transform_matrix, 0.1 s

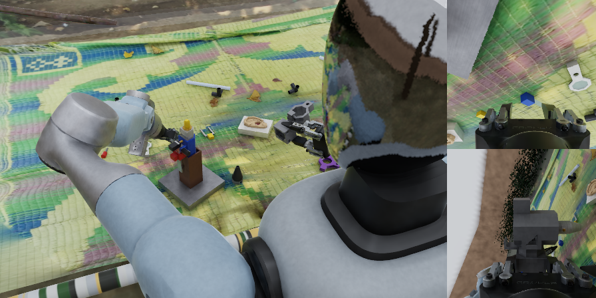R 480 -140 226, 83 53 -15, 2 -29 -96, 43. L 760 101 38, 51 -39 -77, 60 80 -1, 47. Camera -243 272 883, 71 -24 -66, -32 -95 0
right matrix: 0.553 0.016 0.833 0.480 -0.795 -0.286 0.534 -0.140 0.247 -0.958 -0.145 0.226; gripper: 0.043
left matrix: -0.623 0.597 0.506 0.760 0.453 0.802 -0.389 0.101 -0.638 -0.013 -0.770 0.038; gripper: 0.047

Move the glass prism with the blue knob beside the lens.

right gripper: 0.000
left matrix: -0.626 0.593 0.507 0.768 0.449 0.805 -0.388 0.097 -0.638 -0.015 -0.770 0.026; gripper: 0.045
